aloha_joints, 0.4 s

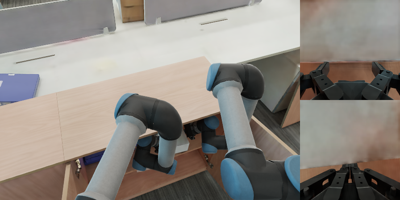R joints -203 -1 105 -213 -68 -106, 556 -234 72, 44 22 -87, 90 -9 43, 1. L joints -217 2 90 -212 -100 61, 555 -52 61, 30 -43 -85, -92 9 -37, 85. Camera -65 233 1263, 61 -22 -76, -35 -94 0
[-3.791, 0.029, 1.564, -3.694, -1.739, 1.056, 1.00, -3.535, -0.025, 1.824, -3.725, -1.189, -1.851, 0.01]

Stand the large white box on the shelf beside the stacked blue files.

[-3.789, 0.040, 1.541, -3.682, -1.749, 1.062, 1.00, -3.526, -0.013, 1.805, -3.714, -1.184, -1.847, 0.00]
